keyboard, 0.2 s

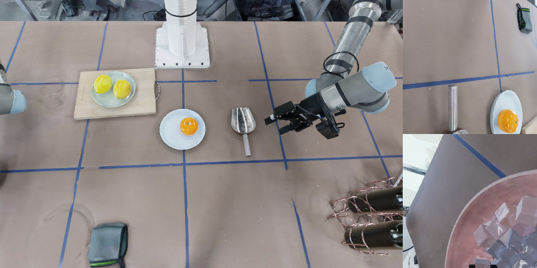R -784 742 126, -60 68 -43, 42 72 55, 20. L 267 646 327, -66 74 -11, -75 -66 4, 87. Camera 825, 4 91 42, 100 -5 0

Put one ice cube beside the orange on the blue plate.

R> d28 r30 w16 i3 q3 l1 x20
